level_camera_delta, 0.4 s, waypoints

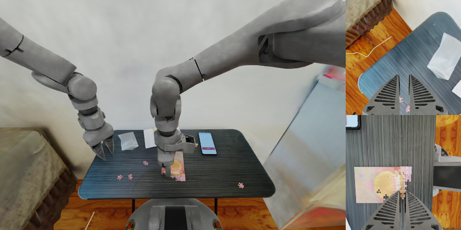R -11 549 333, 1 100 -1, 2 -1 -100, 13. L -285 516 396, 0 100 0, 63 0 77, 24. Base. Camera 576, 1 59 81, 100 -1 0

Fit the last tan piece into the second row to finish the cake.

R498502501500500500498 L500500500500500500499 B500500500
